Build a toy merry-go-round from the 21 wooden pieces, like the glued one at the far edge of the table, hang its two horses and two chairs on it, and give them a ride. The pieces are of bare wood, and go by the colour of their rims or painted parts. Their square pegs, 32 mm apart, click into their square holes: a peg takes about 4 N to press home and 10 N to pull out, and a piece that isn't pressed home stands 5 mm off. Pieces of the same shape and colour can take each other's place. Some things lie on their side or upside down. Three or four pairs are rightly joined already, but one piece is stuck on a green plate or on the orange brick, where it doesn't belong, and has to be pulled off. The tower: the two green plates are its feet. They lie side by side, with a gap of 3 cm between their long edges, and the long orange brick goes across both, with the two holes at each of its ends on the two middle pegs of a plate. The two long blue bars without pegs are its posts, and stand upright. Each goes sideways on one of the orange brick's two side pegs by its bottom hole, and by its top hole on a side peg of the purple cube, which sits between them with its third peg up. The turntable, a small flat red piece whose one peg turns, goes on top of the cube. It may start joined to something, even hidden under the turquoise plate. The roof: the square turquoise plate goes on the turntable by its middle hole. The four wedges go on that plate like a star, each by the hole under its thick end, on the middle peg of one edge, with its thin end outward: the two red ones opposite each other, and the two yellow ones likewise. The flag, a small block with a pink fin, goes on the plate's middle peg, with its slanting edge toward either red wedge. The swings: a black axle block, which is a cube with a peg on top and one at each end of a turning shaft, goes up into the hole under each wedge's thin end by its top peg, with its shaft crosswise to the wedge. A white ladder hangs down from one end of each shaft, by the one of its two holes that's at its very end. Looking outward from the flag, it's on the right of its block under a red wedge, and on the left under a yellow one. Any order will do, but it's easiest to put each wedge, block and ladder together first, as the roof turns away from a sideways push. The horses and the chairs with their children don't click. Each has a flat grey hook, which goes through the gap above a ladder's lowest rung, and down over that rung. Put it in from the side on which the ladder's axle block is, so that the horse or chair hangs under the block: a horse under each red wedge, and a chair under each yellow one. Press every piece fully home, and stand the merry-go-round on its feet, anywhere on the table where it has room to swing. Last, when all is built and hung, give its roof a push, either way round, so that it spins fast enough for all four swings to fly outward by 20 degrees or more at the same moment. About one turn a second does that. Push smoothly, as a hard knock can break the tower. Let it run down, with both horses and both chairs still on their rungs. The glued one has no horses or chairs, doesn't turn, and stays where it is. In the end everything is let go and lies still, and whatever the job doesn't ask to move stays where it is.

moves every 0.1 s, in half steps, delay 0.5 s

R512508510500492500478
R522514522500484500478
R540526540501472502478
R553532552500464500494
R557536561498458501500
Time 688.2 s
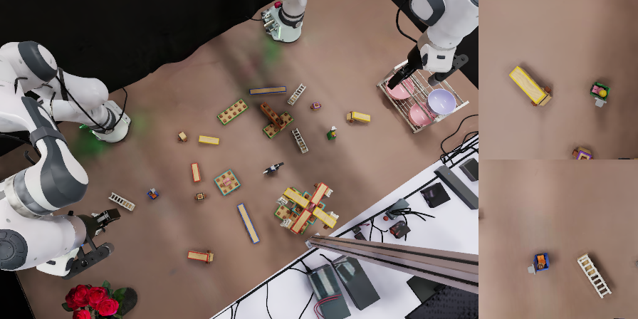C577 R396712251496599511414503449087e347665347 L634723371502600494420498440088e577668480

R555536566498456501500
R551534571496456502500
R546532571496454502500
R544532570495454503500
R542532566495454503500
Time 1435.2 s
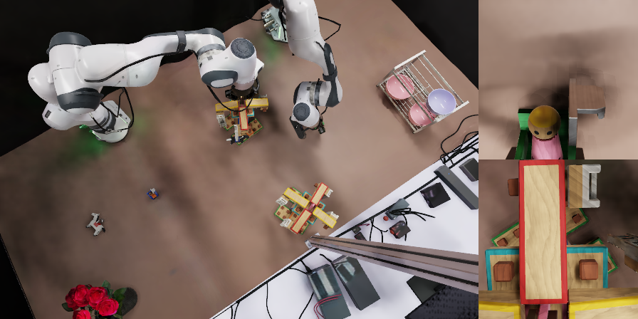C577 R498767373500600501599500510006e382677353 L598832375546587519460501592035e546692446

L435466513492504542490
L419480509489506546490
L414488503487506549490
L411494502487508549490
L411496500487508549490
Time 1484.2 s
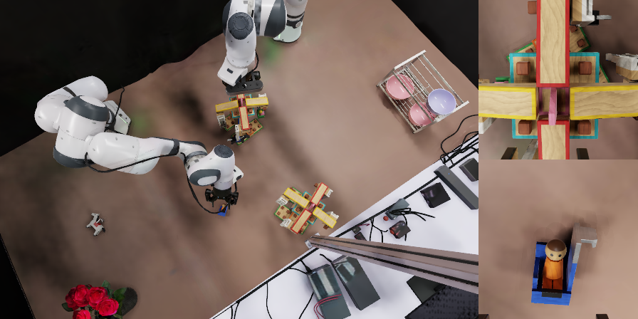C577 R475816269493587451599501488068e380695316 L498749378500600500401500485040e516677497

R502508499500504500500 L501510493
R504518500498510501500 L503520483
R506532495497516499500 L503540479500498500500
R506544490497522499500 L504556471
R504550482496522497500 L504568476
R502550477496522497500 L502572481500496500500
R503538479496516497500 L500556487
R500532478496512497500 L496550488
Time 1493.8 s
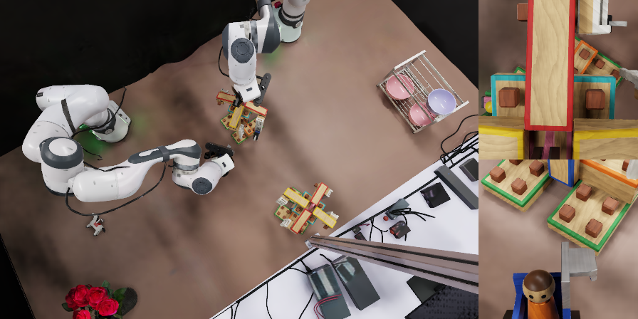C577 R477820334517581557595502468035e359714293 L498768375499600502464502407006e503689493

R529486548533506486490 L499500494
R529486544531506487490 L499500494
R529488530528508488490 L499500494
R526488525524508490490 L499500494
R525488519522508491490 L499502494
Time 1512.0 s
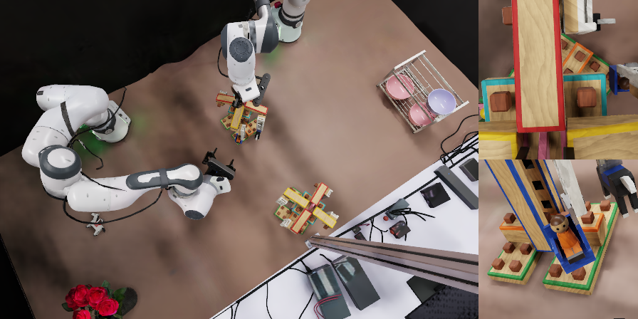C577 R479810330529554579581530450087e354720289 L497768374500600500464500407023e502690493

R386476452487534554500
R386476452486534552500
R387474453486536552500
R388474455487538551500
R389474457487538551500
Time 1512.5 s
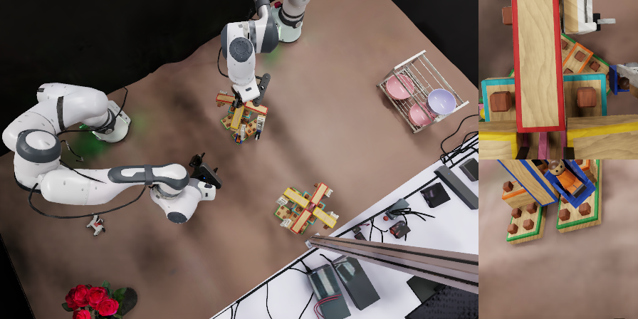C577 R461807320525565572557551435087e345702297 L497768374500600500464500407023e502690493

R389476457487540549500
R391478456487540549500
R391480456487542547500
R391480456487542547500
R391482456487544545500e529432617
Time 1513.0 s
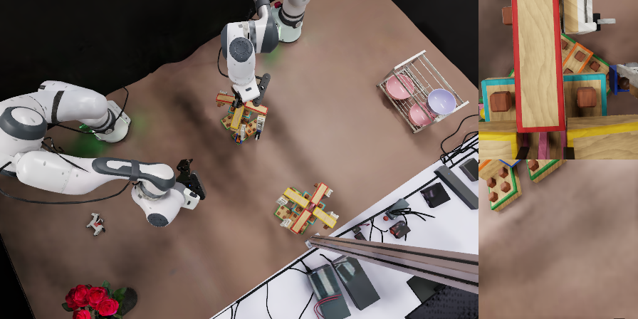C577 R444804311521574564525559423087e340687308 L497768374500600500464500407023e502690493

R391482456487544545500e536438616
R393484455487546545500
R390486454487546545500
R392488453488548544500
R393488455489548541500
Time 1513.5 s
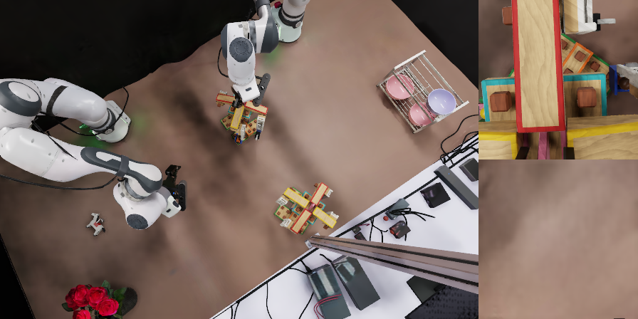C577 R430802303519580557494558419087e338677320 L497768374500600500464500407023e502690493

R395488456488550539500
R398488457490550538500
R400490456489550537500
R402490455488552535500
R403492454487550533500
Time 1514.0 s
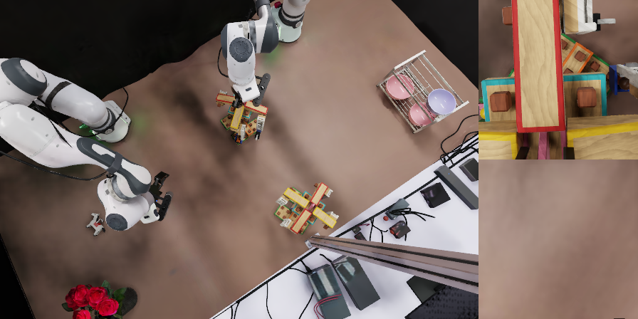C577 R412802294515587547456548424087e342669335 L497768374500600500464500407023e502690493

R406494455488550530500
R410494458488548530500
R411496457489548528500
R409498456489548528500
R406498455487548529500
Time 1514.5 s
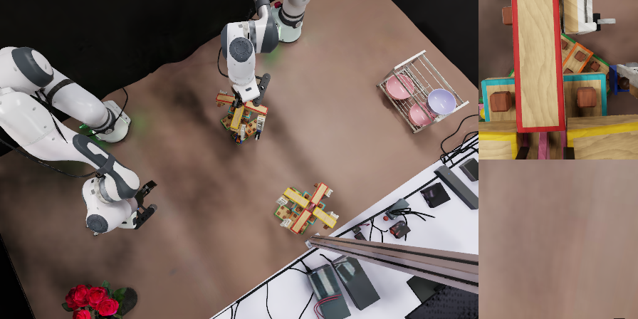C577 R395802286512591539427535441087e344666343 L497768374500600500464500407023e502690493

R402500455488548530500
R397500455488548530500
R401500458490548530500
R406500460491546527500
R410500462490542525500
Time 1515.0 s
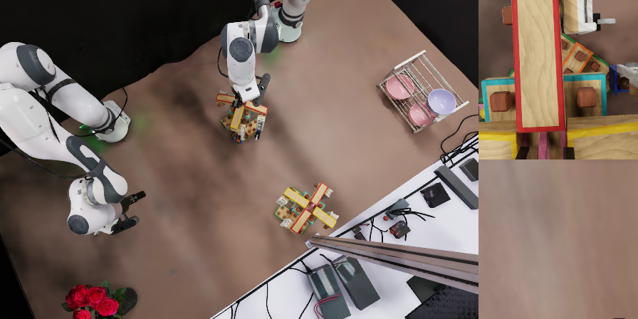C577 R382803279512594531409523466087e345665346 L497768374500600500464500407023e502690493

R414500462492540524500
R415502464491542522500
R417502463493542521500
R413506461492546520500
R412508459494548519500
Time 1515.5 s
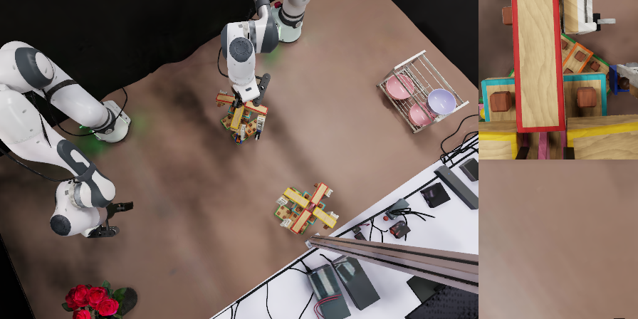C577 R368805271511597523401512496087e343665346 L497768374500600500464500407023e502690493

R411512455493550517500
R415514455494550514500
R439514463496536509500
R450516467496532506500
R457516468496530506500
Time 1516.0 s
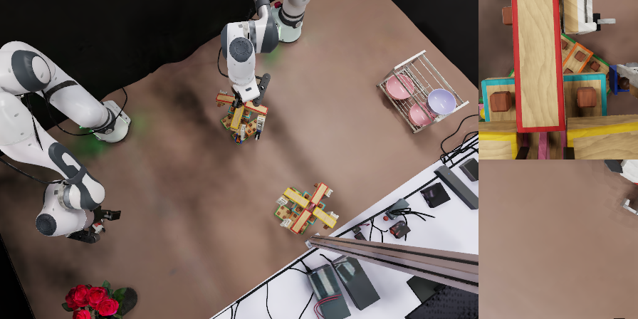C577 R356806265508598517402505521087e341665346 L497768374500600500464500407023e502690493

R456514466496528506500
R462510470498522505500
R468508471499518503500
R472508471499516503500
R474506470499514503500
